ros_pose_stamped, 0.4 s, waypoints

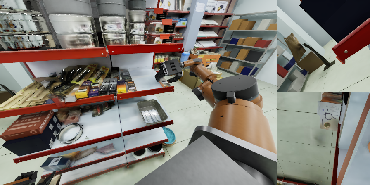R 675 -613 27, 42 -16 -89, -70 -69 -21, 83, tips -95 -66 155, -127 -153 153, -103 -173 151, -38 -91 42, -19 -109 35. L 576 519 -344, 86 33 -38, 31 -94 -10, 151, tips -95 46 167, -183 208 114, -159 232 111, -37 91 42, -19 109 34. Base. Head -28 34. Camera 82 -26 426, 73 -39 -56, -47 -88 0
right_pose: {position: {x: 0.6750, y: -0.6132, z: 0.0274}, orientation: {x: -0.889, y: 0.396, z: -0.232, w: 0.016}}
right_gripper: {position: 0.0833}
right_thumb: {thumb_x: -0.0948, thumb_y: -0.0663, thumb_z: 0.1552}
right_index: {index_x: -0.1270, index_y: -0.1529, index_z: 0.1527}
right_middle: {middle_x: -0.1029, middle_y: -0.1731, middle_z: 0.1507}
right_ring: {ring_x: -0.0376, ring_y: -0.0906, ring_z: 0.0419}
right_little: {little_x: -0.0188, little_y: -0.1091, little_z: 0.0349}
left_pose: {position: {x: 0.5756, y: 0.5194, z: -0.3443}, orientation: {x: -0.824, y: -0.105, z: -0.542, w: 0.130}}
left_gripper: {position: 0.1510}
left_thumb: {thumb_x: -0.0948, thumb_y: 0.0461, thumb_z: 0.1669}
left_index: {index_x: -0.1834, index_y: 0.2077, index_z: 0.1144}
left_middle: {middle_x: -0.1594, middle_y: 0.2315, middle_z: 0.1111}
left_ring: {ring_x: -0.0371, ring_y: 0.0907, ring_z: 0.0425}
left_little: {little_x: -0.0187, little_y: 0.1093, little_z: 0.0339}
base: {forward: 0.0000, left: 0.0000, turn_left: 0.000}
head: {pan: -0.497, tilt: 0.599}

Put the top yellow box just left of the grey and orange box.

right_pose: {position: {x: 0.6742, y: -0.6128, z: 0.0508}, orientation: {x: -0.889, y: 0.395, z: -0.232, w: 0.016}}
right_gripper: {position: 0.0827}
right_thumb: {thumb_x: -0.0951, thumb_y: -0.0673, thumb_z: 0.1545}
right_index: {index_x: -0.1276, index_y: -0.1536, index_z: 0.1525}
right_middle: {middle_x: -0.1032, middle_y: -0.1733, middle_z: 0.1506}
right_ring: {ring_x: -0.0375, ring_y: -0.0906, ring_z: 0.0423}
right_little: {little_x: -0.0192, little_y: -0.1093, little_z: 0.0342}
left_thumb: {thumb_x: -0.0942, thumb_y: 0.0460, thumb_z: 0.1668}
left_index: {index_x: -0.1828, index_y: 0.2073, index_z: 0.1152}
left_middle: {middle_x: -0.1593, middle_y: 0.2314, middle_z: 0.1113}
left_ring: {ring_x: -0.0375, ring_y: 0.0909, ring_z: 0.0418}
left_little: {little_x: -0.0187, little_y: 0.1094, little_z: 0.0337}
